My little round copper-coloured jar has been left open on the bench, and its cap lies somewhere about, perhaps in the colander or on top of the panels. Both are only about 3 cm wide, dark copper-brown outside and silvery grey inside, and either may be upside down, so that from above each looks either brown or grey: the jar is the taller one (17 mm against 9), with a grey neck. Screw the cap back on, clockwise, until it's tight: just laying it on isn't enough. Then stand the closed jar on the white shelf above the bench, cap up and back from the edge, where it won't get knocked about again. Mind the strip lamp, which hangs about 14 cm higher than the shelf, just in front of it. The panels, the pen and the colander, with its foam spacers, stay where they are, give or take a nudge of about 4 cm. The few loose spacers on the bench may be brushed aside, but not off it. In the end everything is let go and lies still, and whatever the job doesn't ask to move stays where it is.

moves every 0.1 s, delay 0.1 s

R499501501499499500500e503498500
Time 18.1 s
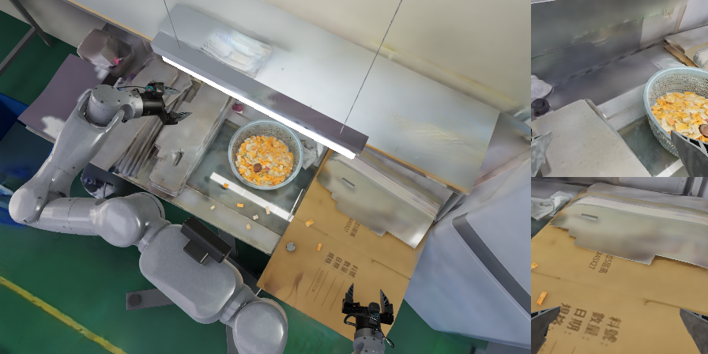C572 R576801259520557580597500476082e507736165 L438773397571559538548498412083e353747307

R498505505496496499500e512493501
R495511512493491498500e525486503
R489517519491487497500e538481507
R482523525490483497500e547479512
R472529530489479497500e555480519
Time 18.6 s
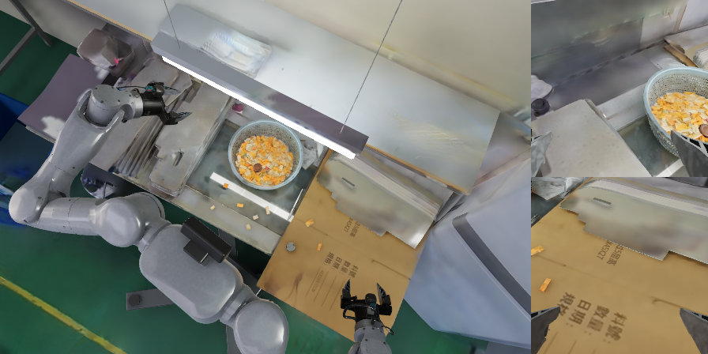C572 R574806264513564576599495488082e517731167 L438773397571559538548498412083e353747307

R463533535490477498500e559484527
R451535538492476500500e560491534
R440536539494475502500e557499539
R431535537496476504500e552507542
R427532532499478505500e544514543
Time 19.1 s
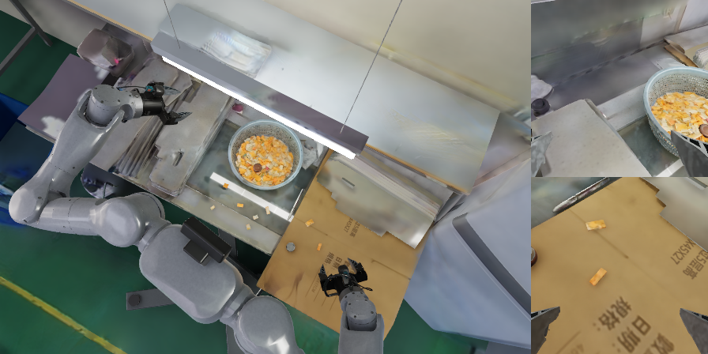C572 R554822281488574566596493526082e543726181 L438773397571559538548498412083e353747307

R428526527500480506500e535518540
R434521520501484507500e526520534
R446514514501488506500e517518526
R465509507501493504500e510511516
R486502504501497501500e504505508
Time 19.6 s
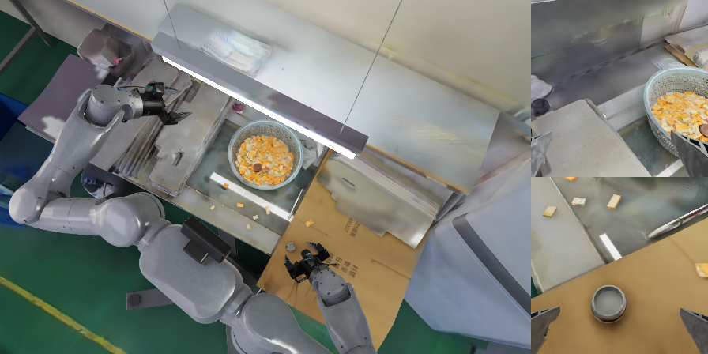C572 R525833292464571561586500551082e557733196 L438773397571559538548498412083e353747307

R496500502
hold
hold
hold
hold
R500501501500500500471
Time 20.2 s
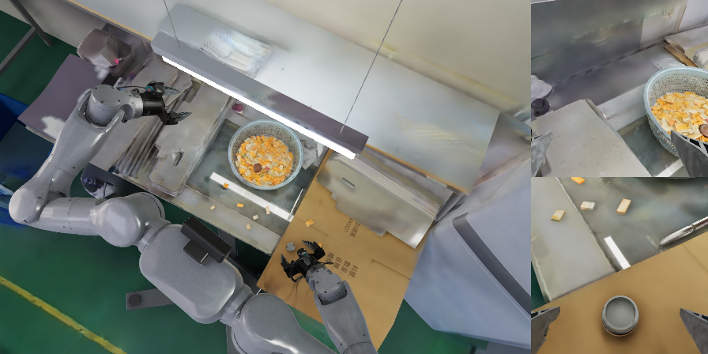C572 R523833293463571560585500552082e558734198 L438773397571559538548498412083e353747307

R500503501500500500471
R500504501500500500482
R500505500
R500505500
R500506500
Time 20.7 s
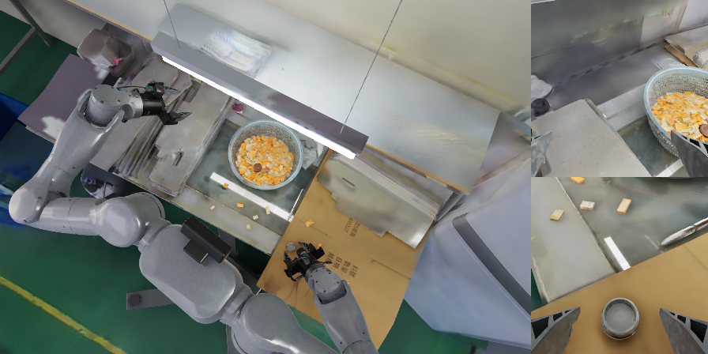C572 R523834293463570561585500552054e559735199 L438773397571559538548498412083e353747307

R500506501
R500506500
R500504500
R500504500
R500505500
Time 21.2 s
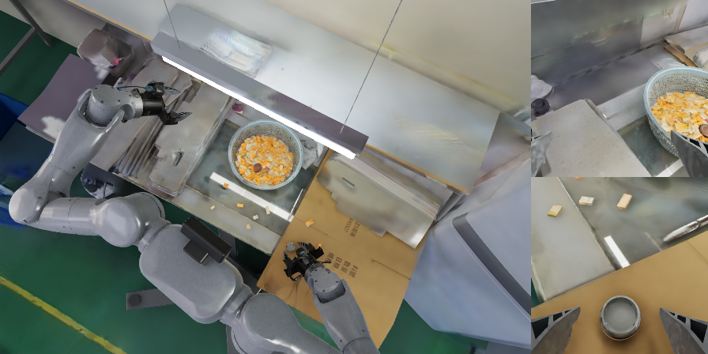C572 R522836294463571560585500553054e559736201 L438773397571559538548498412083e353747307

R500506500
R500506500
R500505501
R500505501
R500505501
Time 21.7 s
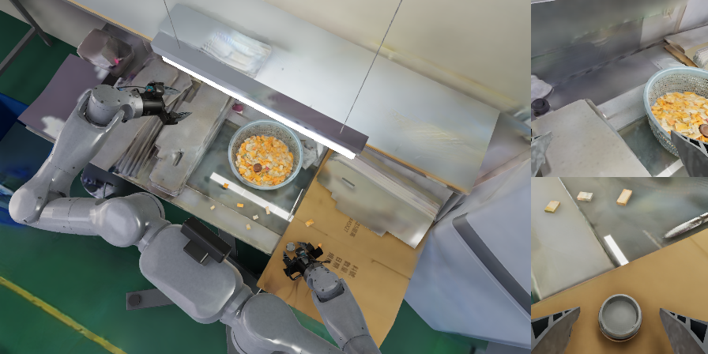C572 R522838294463571560585500553054e560737202 L438773397571559538548498412083e353747307

R500506500
R500506500
R500505500
R500504500
R501503500
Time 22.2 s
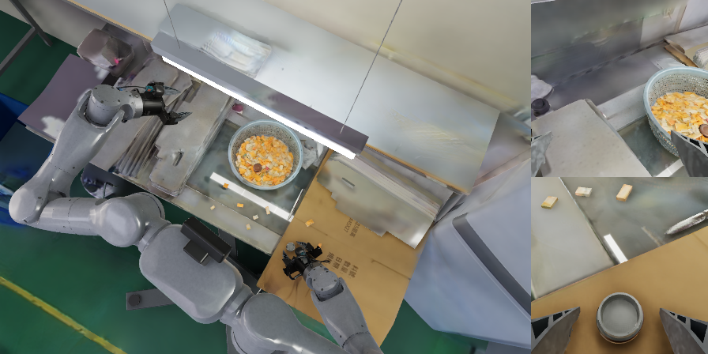C572 R522840295463571560585500553054e561738204 L438773397571559538548498412083e353747307

R501502500
hold
hold
R501501499500500500460
R501500499500500500460
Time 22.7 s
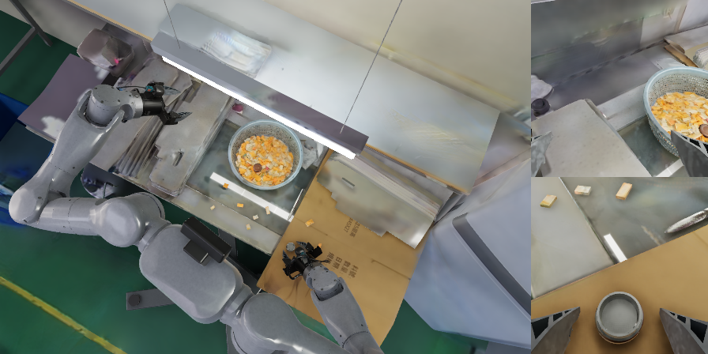C572 R522841295463571560585500552048e561739204 L438773397571559538548498412083e353747307

R500500499500500500460
R500500500500500500470
R500500500500500500470
R500500500500500500470
R500495500500501504490
R500490501501501508490
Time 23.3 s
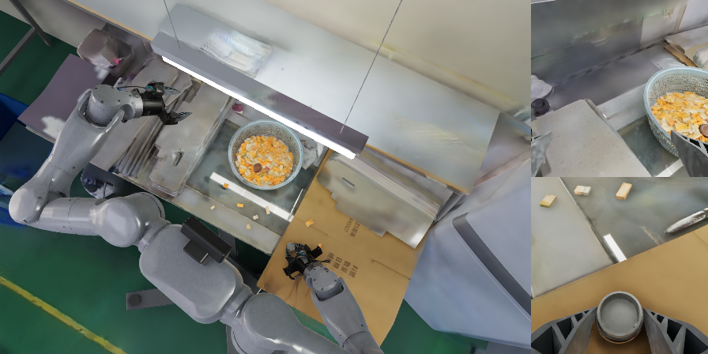C572 R521840295462570560585501552031e561739204 L438773397571559538548498412083e353747307

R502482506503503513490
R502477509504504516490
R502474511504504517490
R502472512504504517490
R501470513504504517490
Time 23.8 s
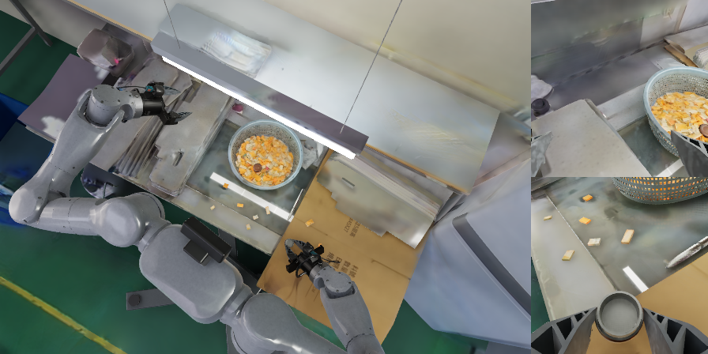C572 R520830298448554566585522549031e560738203 L438773397571559538548498412083e353747307

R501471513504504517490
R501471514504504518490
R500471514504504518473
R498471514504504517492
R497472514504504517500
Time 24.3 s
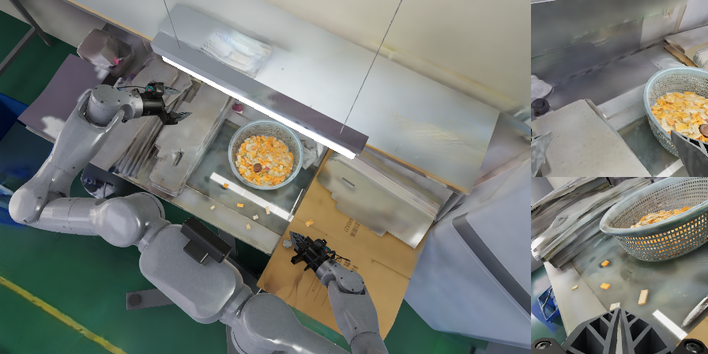C572 R520814304439531573577546544000e561738204 L438773397571559538548498412083e353747307

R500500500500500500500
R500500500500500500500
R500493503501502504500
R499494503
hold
